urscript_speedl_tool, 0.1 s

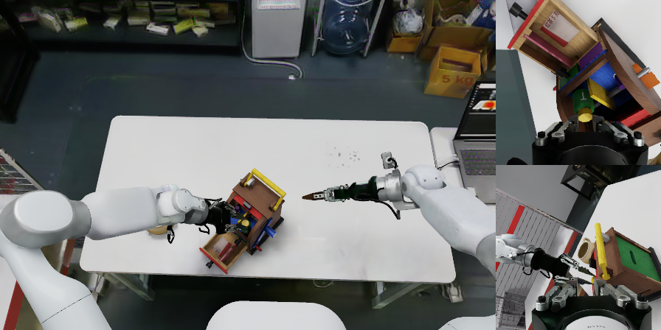R 142 1053 447, -92 40 6, 38 82 43, 24. L -30 1184 420, 62 78 11, -5 -11 99, 21. Camera 1338, -2 89 46, 100 2 0

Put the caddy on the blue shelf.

speedl(in_tool([0.000, 0.000, 0.000, 0.00, 0.00, 0.00]), a=5) # right
rq_move(183) # right
speedl(in_tool([0.004, 0.014, 0.029, 0.00, 0.00, 0.00]), a=5) # left
rq_move(255) # left
